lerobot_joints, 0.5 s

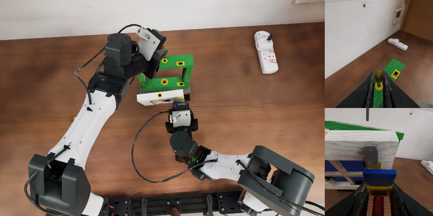R joints 53 94 27 54 54 3, 323 -40 165, 99 -1 -15, 1 -99 14, 31. L joints -20 97 78 -7 27 12, 451 11 295, 61 -70 -37, -75 -66 0, 12. Camera 27 34 909, 36 -2 -93, -6 -100 -1
{"right_j1.pos": 53.4, "right_j2.pos": 94.2, "right_j3.pos": 26.5, "right_j4.pos": 54.0, "right_j5.pos": 54.0, "right_j6.pos": 3.1, "right_grip.pos": 34, "left_j1.pos": -19.9, "left_j2.pos": 97.1, "left_j3.pos": 78.1, "left_j4.pos": -6.7, "left_j5.pos": 26.9, "left_j6.pos": 12.4, "left_grip.pos": 14}

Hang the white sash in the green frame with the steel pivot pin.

{"right_j1.pos": 50.5, "right_j2.pos": 101.4, "right_j3.pos": 27.3, "right_j4.pos": 67.5, "right_j5.pos": 56.5, "right_j6.pos": 5.4, "right_grip.pos": 0, "left_j1.pos": -19.9, "left_j2.pos": 97.1, "left_j3.pos": 78.1, "left_j4.pos": -6.7, "left_j5.pos": 26.9, "left_j6.pos": 12.4, "left_grip.pos": 0}
